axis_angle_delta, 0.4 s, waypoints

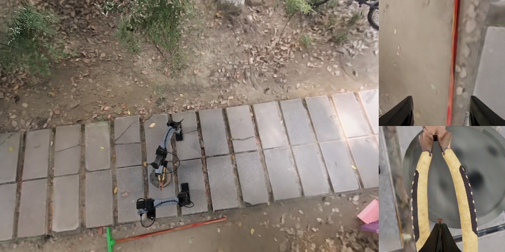R 178 60 230, 12 52 -85, 97 -23 0, 2. L 288 421 240, 11 65 -75, 9 -76 -64, 51. Camera -56 144 1891, -3 -26 -97, -99 13 0

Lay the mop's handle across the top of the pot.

right position: 0.1 0.3 0.4; rotation: 0.82 -0.02 0.57 1.0; gripper: 0.0
left position: -0.1 0.5 0.1; rotation: 0.80 0.44 0.42 2.5; gripper: 5.0
